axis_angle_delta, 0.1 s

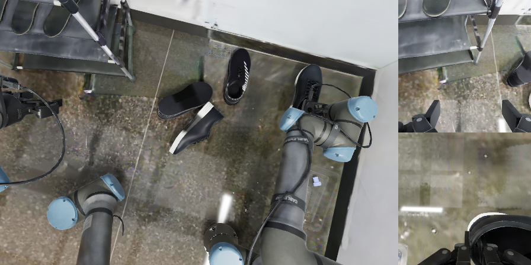R 584 -475 130, -1 18 -98, 100 2 -1, 13. L 374 359 422, 47 -2 -88, 1 -100 3, 88. Camera 336 -112 1079, 9 3 -100, 27 -96 0

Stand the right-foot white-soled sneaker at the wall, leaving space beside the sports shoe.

right position: 0.8 0.0 -1.0; rotation: 0.62 0.51 0.60 1.9; gripper: 0.0
